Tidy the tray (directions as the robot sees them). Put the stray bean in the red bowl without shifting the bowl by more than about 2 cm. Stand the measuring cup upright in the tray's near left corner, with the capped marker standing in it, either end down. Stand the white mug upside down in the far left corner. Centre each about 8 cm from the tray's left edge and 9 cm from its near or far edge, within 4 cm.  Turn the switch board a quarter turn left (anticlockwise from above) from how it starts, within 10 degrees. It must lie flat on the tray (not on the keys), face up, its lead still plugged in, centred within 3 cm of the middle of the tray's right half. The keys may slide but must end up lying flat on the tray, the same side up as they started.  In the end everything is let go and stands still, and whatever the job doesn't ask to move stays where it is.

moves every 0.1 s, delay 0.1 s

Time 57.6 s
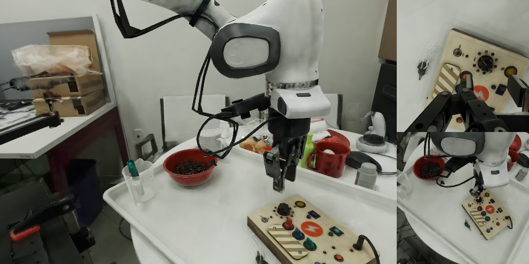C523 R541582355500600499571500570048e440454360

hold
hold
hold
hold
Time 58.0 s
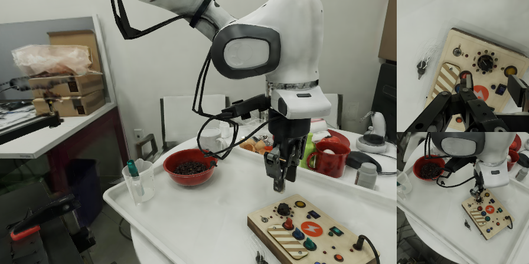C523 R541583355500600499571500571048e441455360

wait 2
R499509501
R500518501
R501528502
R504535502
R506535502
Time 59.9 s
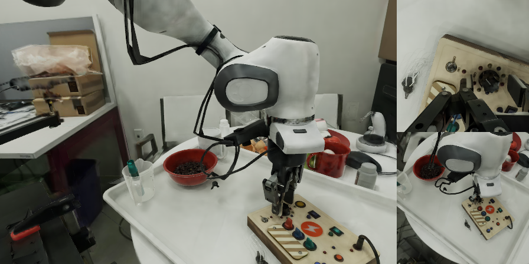C523 R542598356500600499573500569048e445464362

R499499500500499500460
R499499500500499500460
R499499500500499500466
R499499500500499500476
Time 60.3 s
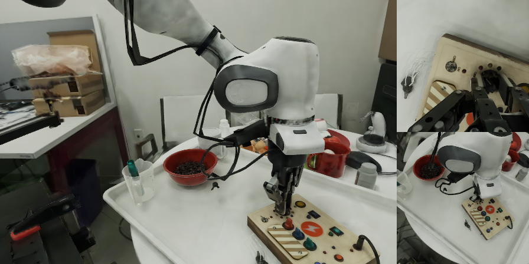C523 R542598356500600499572500569024e445465362

R499499500500499500476
R500496503500494500476
R500494506500489500490
R500492511500482500490
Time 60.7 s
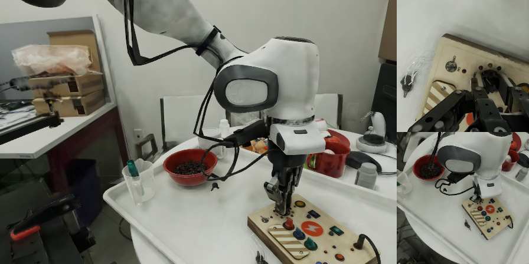C523 R542598356500600499569500572024e445465362

R500490515500477500490
R499490517500474500490
R499490517500473500490
R498490514500472500490
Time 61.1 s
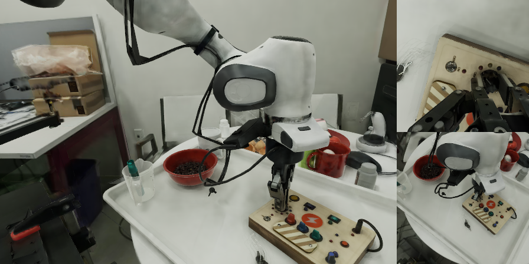C523 R542598360500600500549500587024e445465362

R497490512500472500490
R496490508500471500490
R494490505500471501490
R493490500500471501490
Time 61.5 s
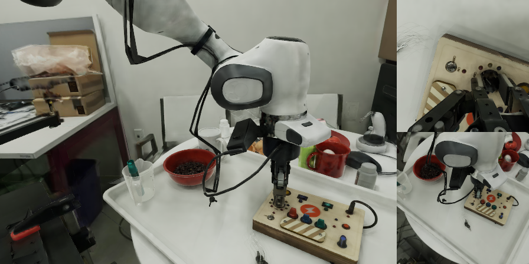C523 R541598363501600500522500598024e444464362

R492490495500472501490
R491490489500472501490
R490490484500472501490
R490490478500472501490
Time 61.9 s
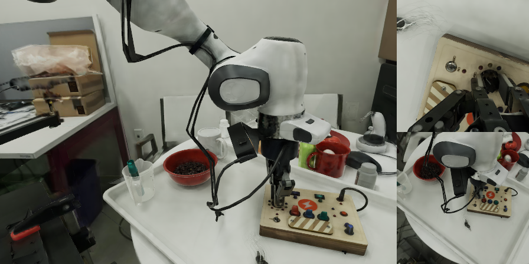C523 R541598361502600499493501600024e445462361

R490490474500472502490
R490490471500474502490
R491490470501476502490
R492490470501478502490
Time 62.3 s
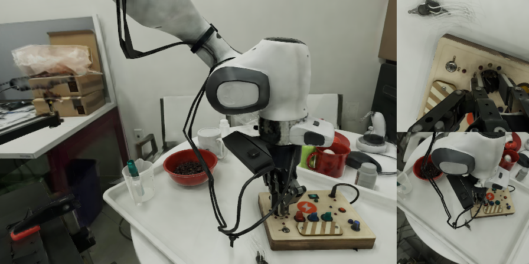C523 R539598352501600499463502593024e447459359

R493490470501479502490
R494490471501480501490
R495490471501481501490
R496490472501482501490
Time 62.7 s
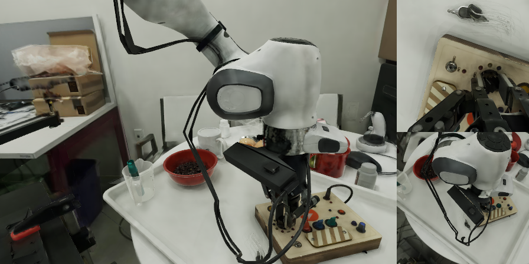C523 R539598344501600499447502585024e450457356

R496490472502482501490
R497492476502485501490
R497494480502488501490
R497497488502493501490
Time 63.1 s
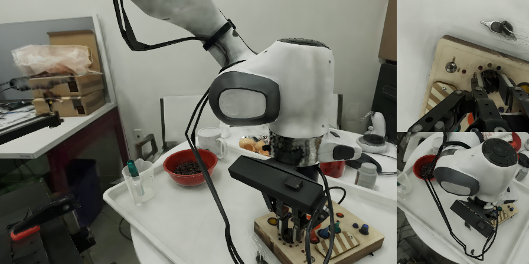C523 R539598336501600499433501574024e453455354

R497500495502496501490
R496500499
R496500499
R496500499
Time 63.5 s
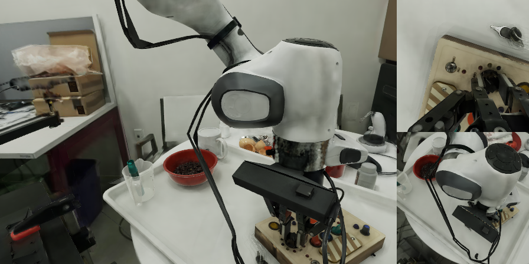C523 R540598335500600500430501572024e455454352

R496500499
R496500499
R496500499
R496500499
R496500499
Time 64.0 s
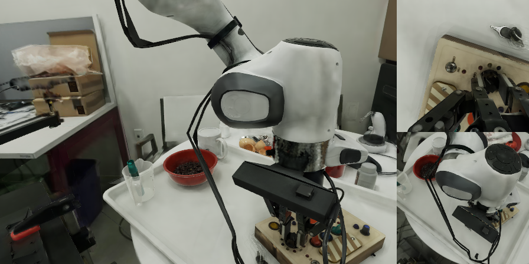C523 R540598335501600500431500572024e455453352

R496500499
R496500499
R496500499
R496500499
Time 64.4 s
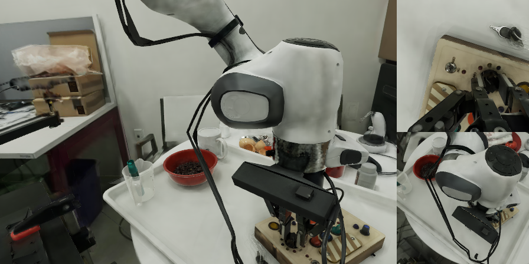C523 R539598335501600501431500572024e456453351

R496500500
R497500500
hold
hold
